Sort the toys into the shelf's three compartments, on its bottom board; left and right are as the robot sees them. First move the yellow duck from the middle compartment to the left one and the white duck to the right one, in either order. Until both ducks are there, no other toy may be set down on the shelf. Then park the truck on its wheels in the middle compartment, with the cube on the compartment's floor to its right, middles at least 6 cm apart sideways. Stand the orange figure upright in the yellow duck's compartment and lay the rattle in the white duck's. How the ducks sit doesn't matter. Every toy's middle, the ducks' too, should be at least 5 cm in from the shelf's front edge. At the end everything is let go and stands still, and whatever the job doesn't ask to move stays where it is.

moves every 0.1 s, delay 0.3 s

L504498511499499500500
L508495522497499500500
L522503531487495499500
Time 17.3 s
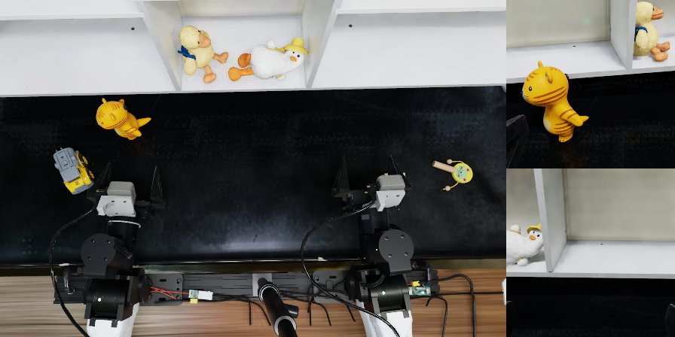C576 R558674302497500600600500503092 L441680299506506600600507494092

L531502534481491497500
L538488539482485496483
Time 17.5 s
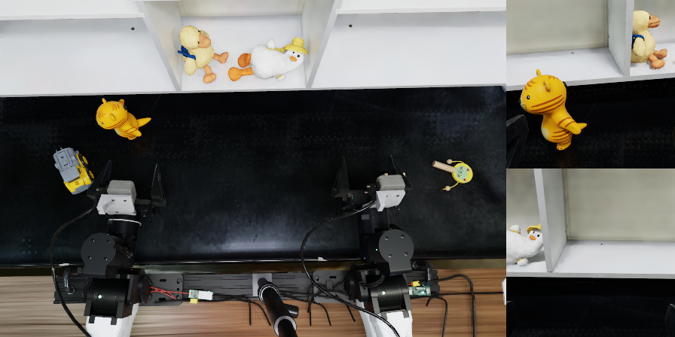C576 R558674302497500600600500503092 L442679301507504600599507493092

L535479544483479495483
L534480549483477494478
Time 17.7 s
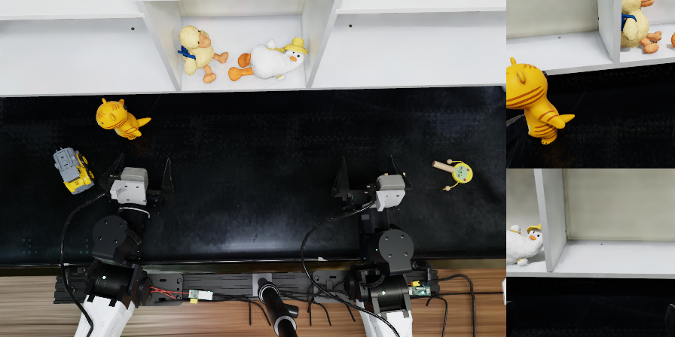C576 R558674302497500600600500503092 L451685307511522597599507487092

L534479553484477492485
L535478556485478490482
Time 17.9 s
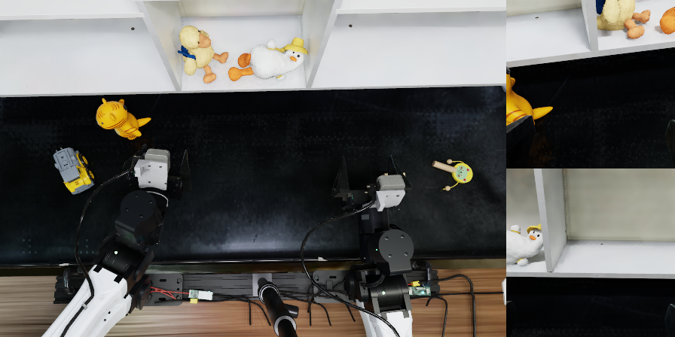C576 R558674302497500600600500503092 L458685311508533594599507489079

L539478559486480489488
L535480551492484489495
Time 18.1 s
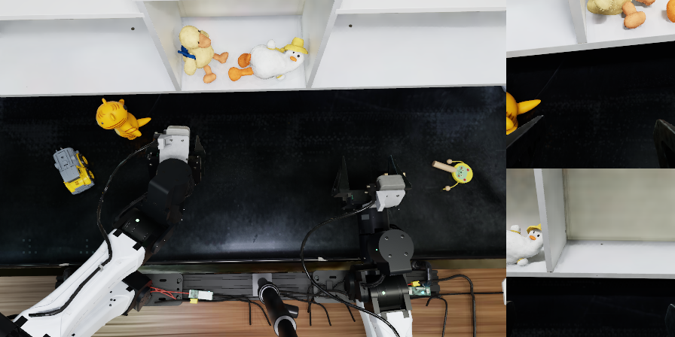C576 R558674302497500600600500503092 L464686319498548588600509497065

L531483542497488490500
L518486525500493493500
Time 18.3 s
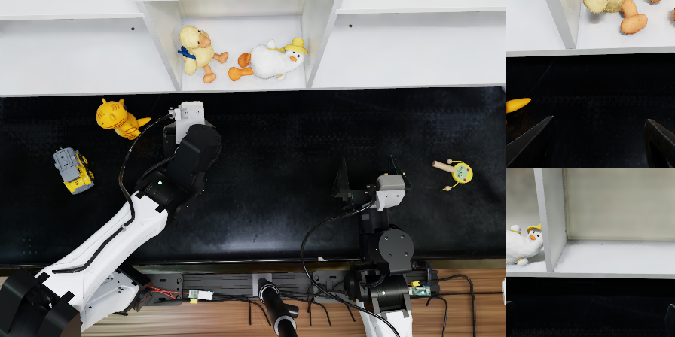C576 R558674302497500600600500503092 L470686327490560579599509506053

L511488514502496495500
L506490506503498497500
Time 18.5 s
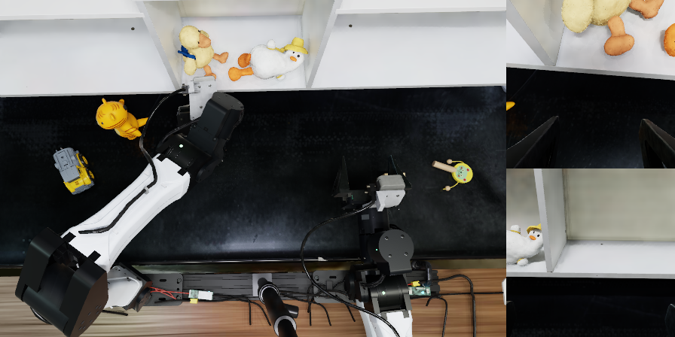C576 R558674302497500600600500503092 L475684335486566574599506514050

L505491505503499498500
L505491505
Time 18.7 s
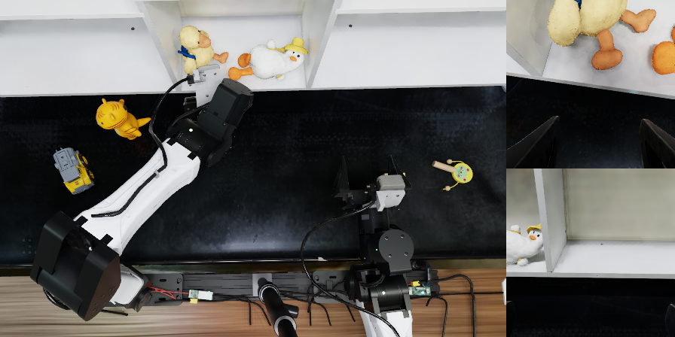C576 R558674302497500600600500503092 L477683339485567573598503517050

L505491505
L504492505
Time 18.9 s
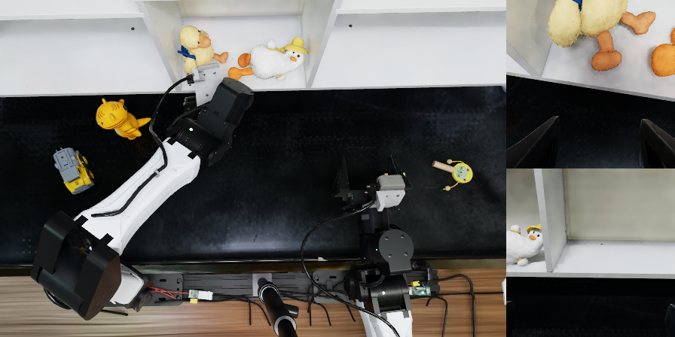C576 R558674302497500600600500503092 L477683339485567573598502518050

L503495503
L501498502
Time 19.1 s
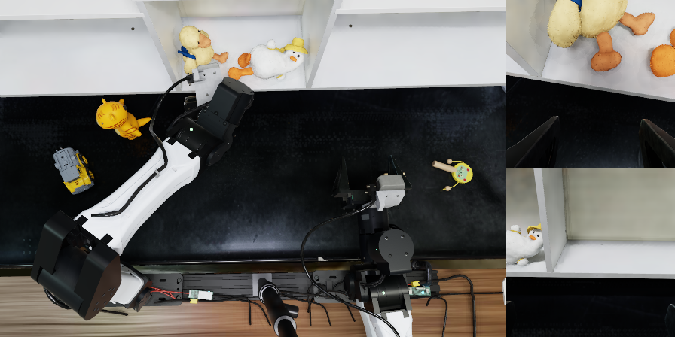C576 R558674302497500600600500503092 L478683339485567573598502518050

hold
hold
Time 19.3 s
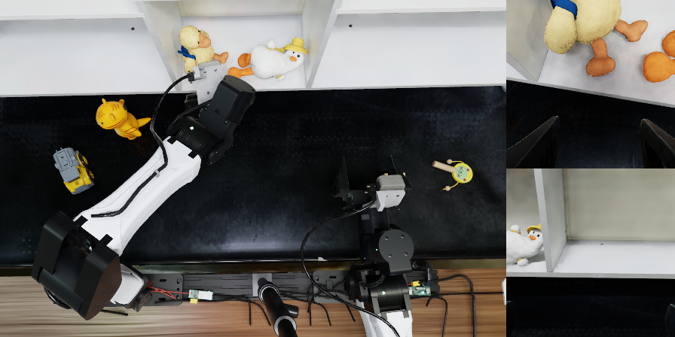C576 R558674302497500600600500503092 L479681340486566574598501518050

hold
hold
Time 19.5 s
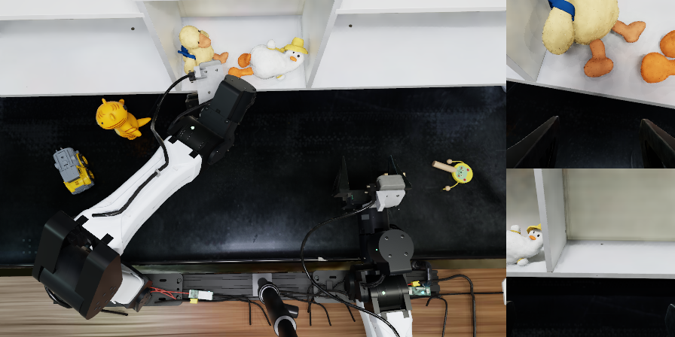C576 R558674302497500600600500503092 L479681340486566574598500518050

hold
hold
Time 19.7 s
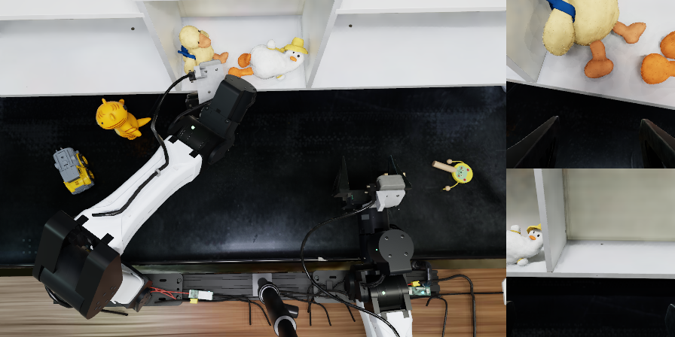C576 R558674302497500600600500503092 L479681340486566574598501518050

L498509511
L496517521
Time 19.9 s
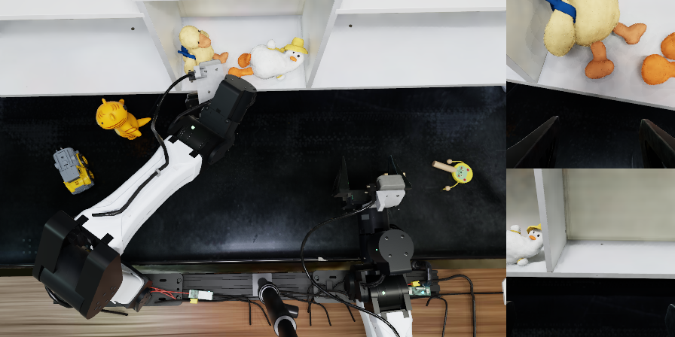C576 R558674302497500600600500503092 L479681340486565574598501518050

L494525530502504501500
L490529534505508502500
L491530528503510504500
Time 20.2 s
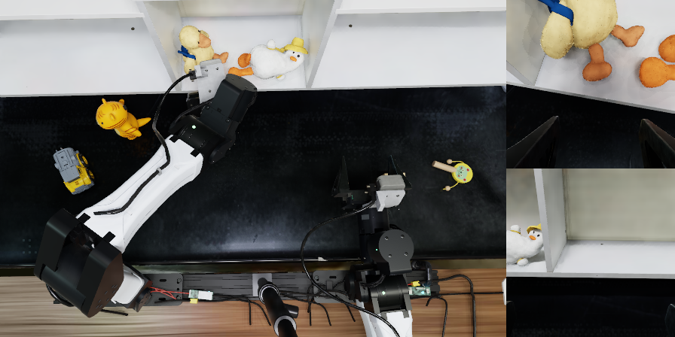C576 R558674302497500600600500503092 L480682342486565575598500519050

L490540517497510507500
L493540512494509507500
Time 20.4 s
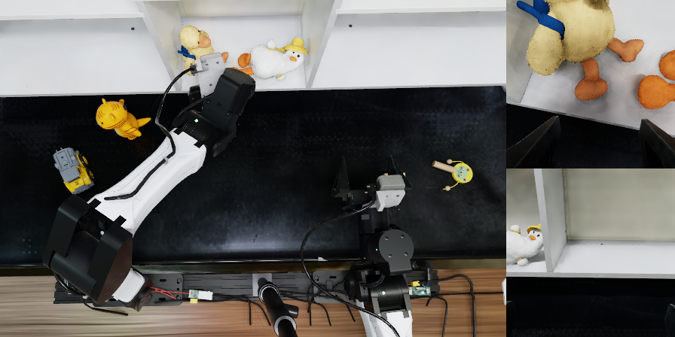C576 R558674302497500600600500503092 L479683349487560579598496519050

L494535510494507505500
L495526504495506503500
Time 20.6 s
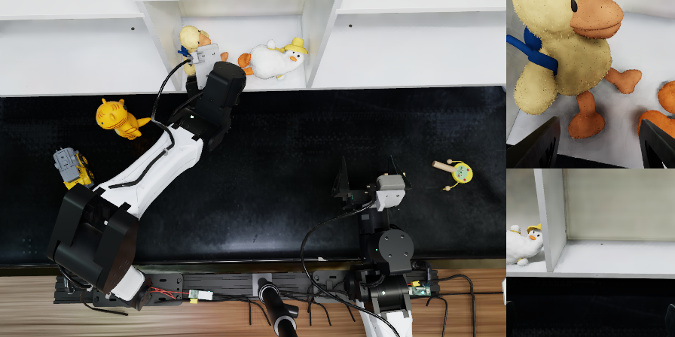C576 R558674302497500600600500503092 L478685355489555583599495516050

L497517500496504502500
L498510498497504501490
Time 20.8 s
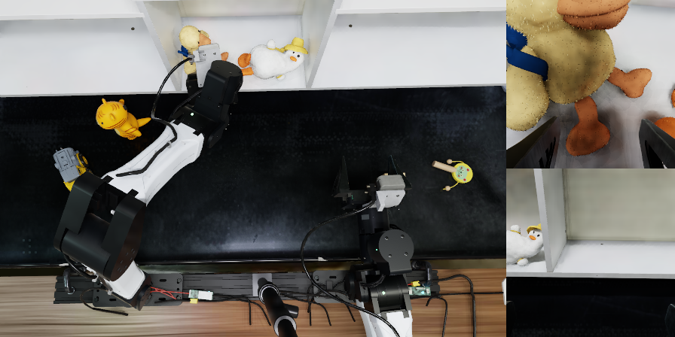C576 R558674302497500600600500503092 L477690358490556582599498514050

L498510498497503501490
R490500510498497495500 L498510497497503501489
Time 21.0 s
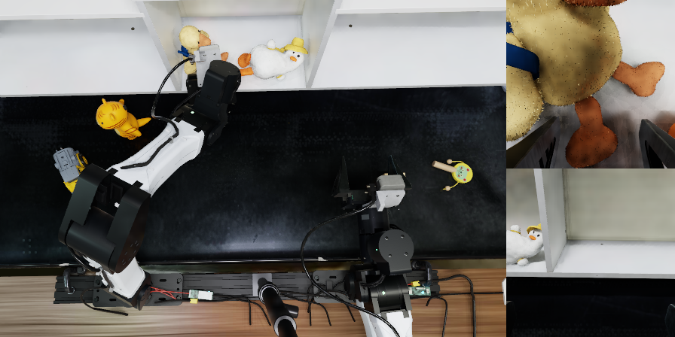C576 R558674302497500600600500503092 L477693359490557581599500512050

R480500521496495491500 L498509497497503501494
R471505529490491481500 L498509497497502501487
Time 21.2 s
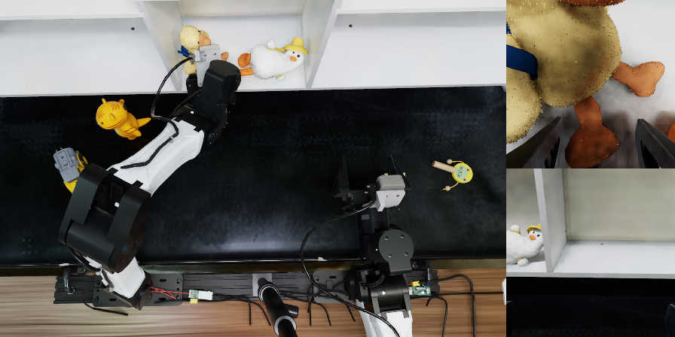C576 R558674302497500600600500503092 L477693360490557581599500512043

R471501531489489473500 L498509497498502501490
R470486533493486469500 L498508497498501501471
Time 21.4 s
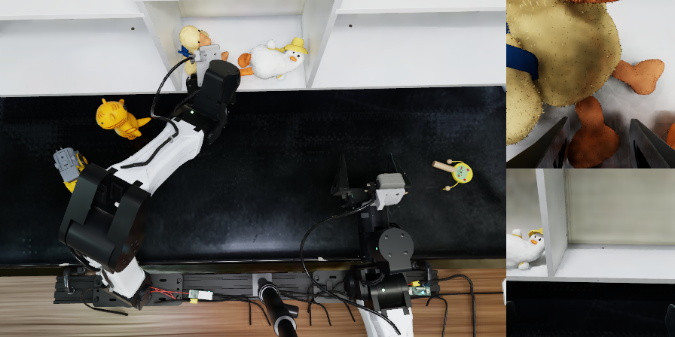C576 R556673304495500600600499505092 L477693360491558581599500511036

R466480535495482467500 L499507497498500500475
R462480535494480467500 L499493494498500500480
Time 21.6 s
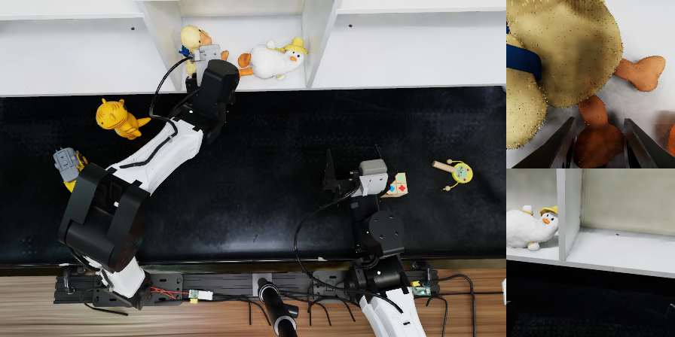C576 R551679309490511599599490511092 L477694360492558581600500510027

R461483534493479466500 L499480491498500500480
R461482534494478467500 L504467477499500500480
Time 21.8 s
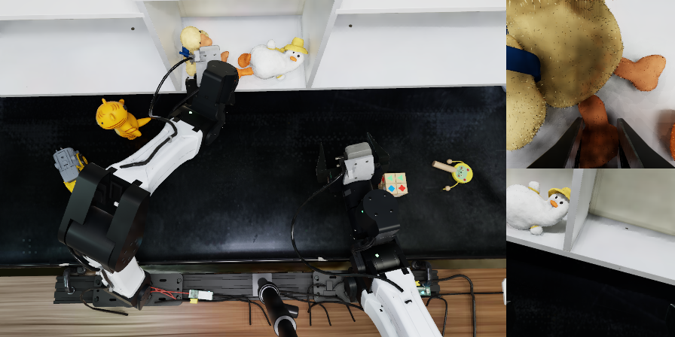C576 R548679314486521597595475519092 L477694360492558581600500509021

R462481536495478467500 L510455467
R462482536495478468500 L515454451505499497490
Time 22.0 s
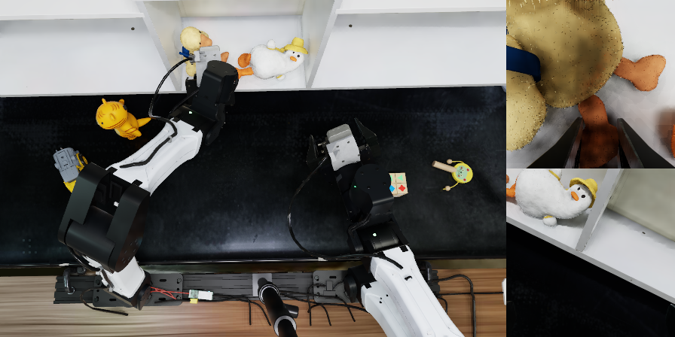C576 R543679320481533593587461531092 L476694359492559580600501509021

R462483536495478468500 L517455439507497496490
R463483537495478468500 L500469438507496497490
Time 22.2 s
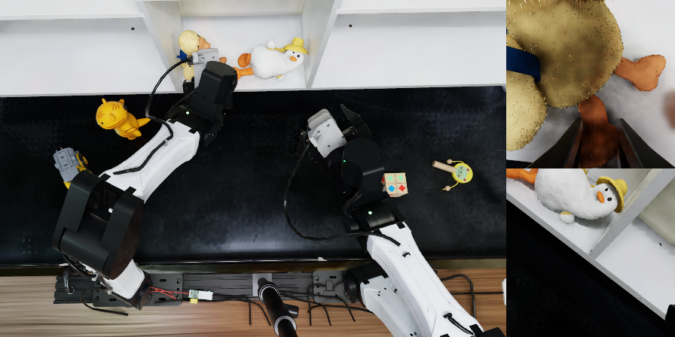C576 R537679325478544587575450544092 L476693354491563577600504508021

R464483538495479468500 L483482445507494496490
R465484539496479468500 L458496451506493497490
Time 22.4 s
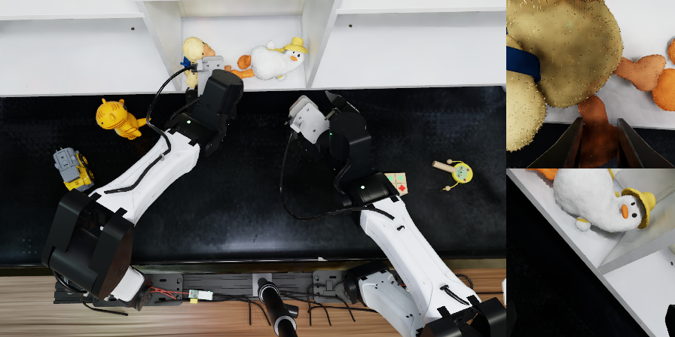C576 R531679331477554581560443556092 L479689346493564577600505505021

R466484539496480468500 L444503455506494498490
R468485538498483473500 L448495467507496497490
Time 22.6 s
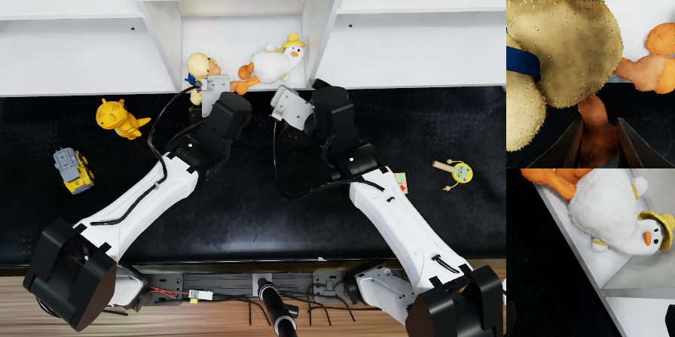C576 R525678336477564573542439567092 L480686334495563577600504504021

R469486538500486479500 L454487479506497498490
R480487526502492487500 L476484492505500498490
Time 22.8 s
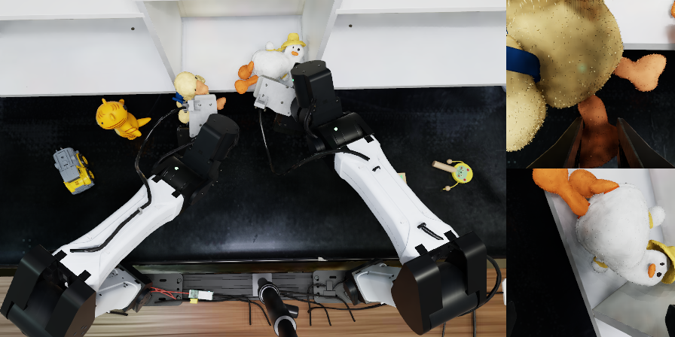C576 R520678342480573566524439575092 L473689325493563577600504506021

R490489515504496493500 L492487498504501499490
R497490506504498496500 L501492499502502499490
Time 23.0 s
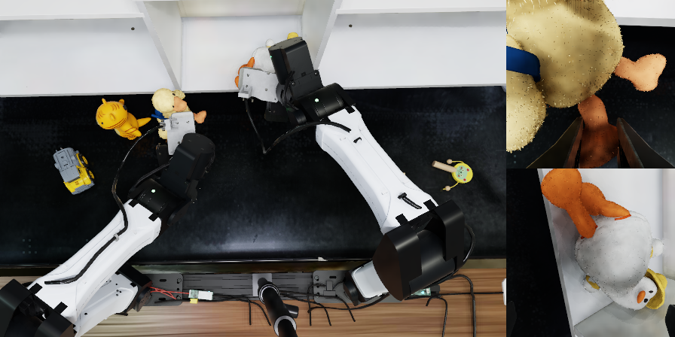C576 R514677347485578561508440579092 L463690319491562578599503510021

R497490505503499498500 L501492500
R496490504503499499500 L500491500
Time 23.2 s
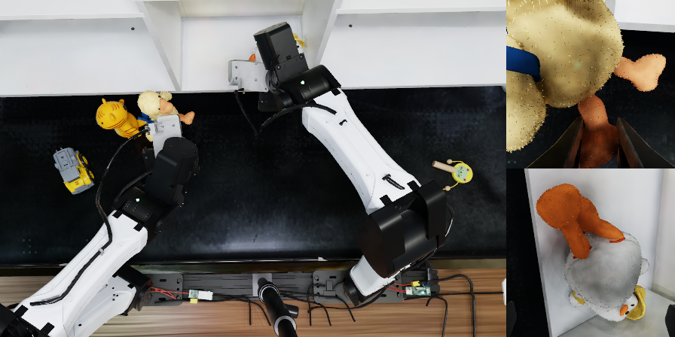C576 R511676351487579560501440580092 L459688318491561579599501511021

R496491504 L499491500503500499490
R496494503 L499491500503499499490
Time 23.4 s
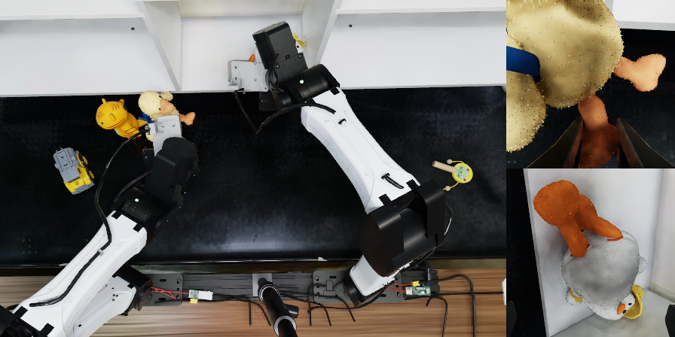C576 R511676352488579560499439579092 L459688318492561579600502509021

R497497502 L499494500
R498499501 L499497500
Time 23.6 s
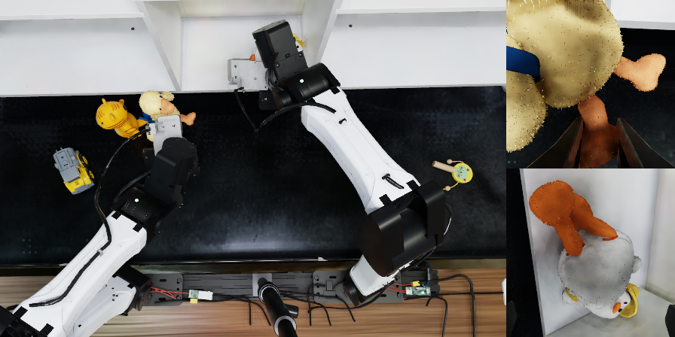C576 R511675352488578561499438579092 L459688318492561579600501509021

L499498500
L499498500
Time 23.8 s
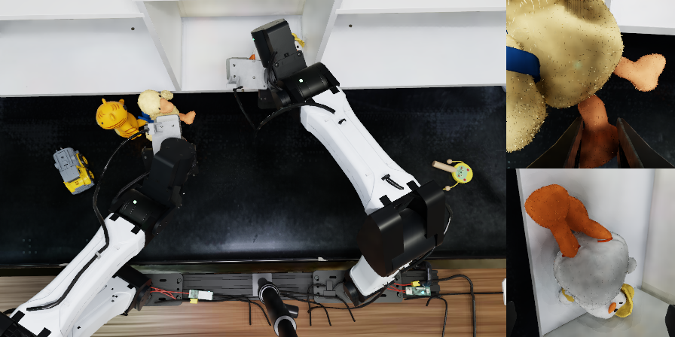C576 R511674352488578562498438578092 L459687318493560580600500509021

hold
hold
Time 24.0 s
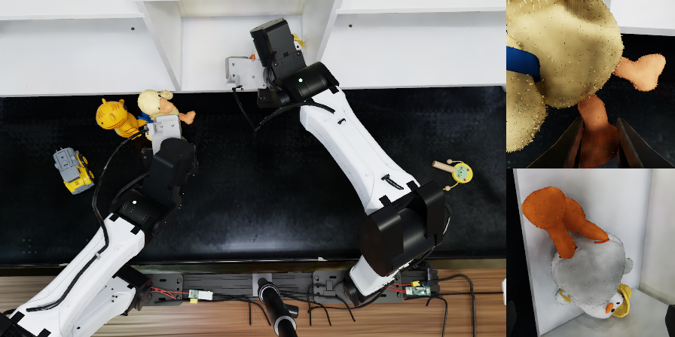C576 R510674353488577562498437578092 L459686318493560580600500509021

hold
hold
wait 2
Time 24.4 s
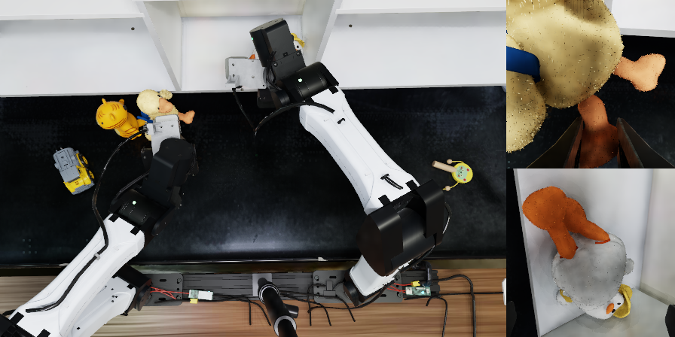C576 R510674353488578562498437578092 L459686318492559580600501509021

hold
R500514508499499499500 L490495507
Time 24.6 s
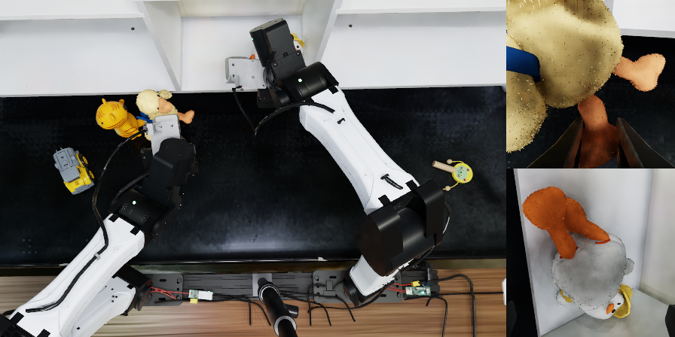C576 R510674353488578562498437578092 L459686318492559580600501509021

R500528516498499498500 L479490513
R501536525489494491500 L467480528
R503535530482490484500 L464470540501505500490
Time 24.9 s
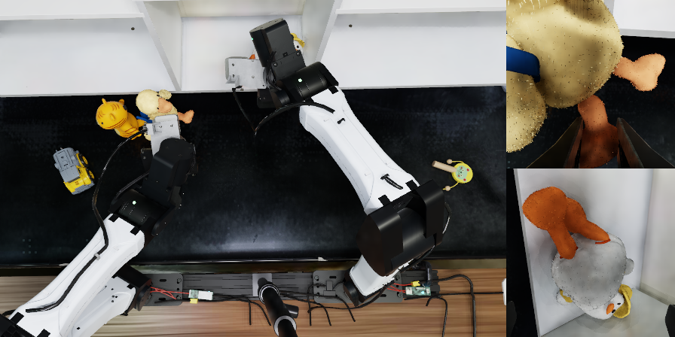C576 R510674353488577562498437578092 L458686318491559580599501510021

R503525531488491489500 L470465555501508500490
R502518528497494496500 L478470563500510500490
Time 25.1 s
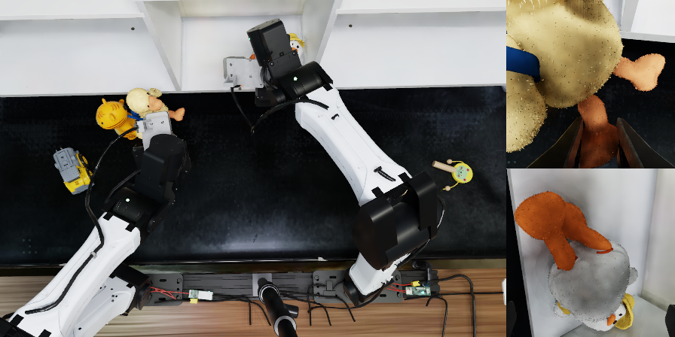C576 R509679355489579560495439579092 L452686320488560579599501515021

R503509513499496499500 L491485570499511500490
R502502506 L499497574500510500490
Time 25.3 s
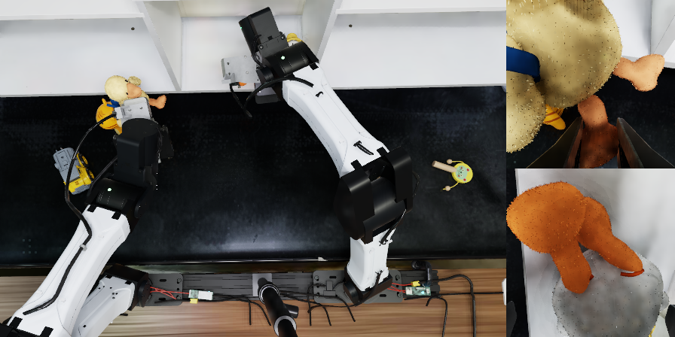C576 R509686360496586550486450585092 L443681326485559579598500519021

R501499503500498502492 L505509572501509500490
R502499503500499502492 L506515567501508499490
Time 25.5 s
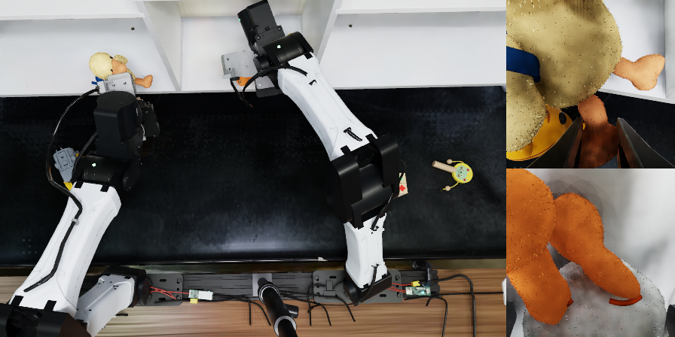C576 R509690364497587548482452586092 L438677336485559579598501518021

R502499502500499502492 L502524551501506499490
R503500502 L497531539502505499490
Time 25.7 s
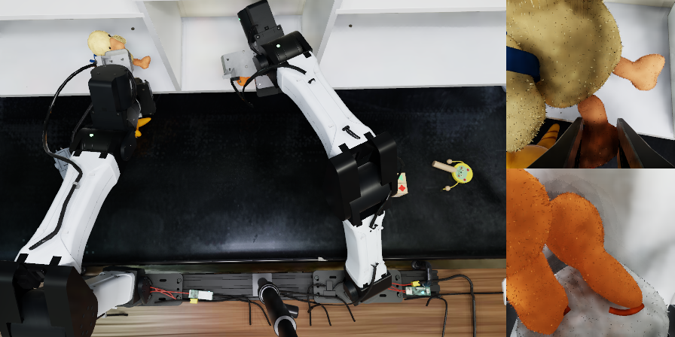C576 R509690364497587548481452586090 L436678348487560579599501516021

R503500501500500502491 L497528525501505500490
R502500500500500501493 L500524518500505500490
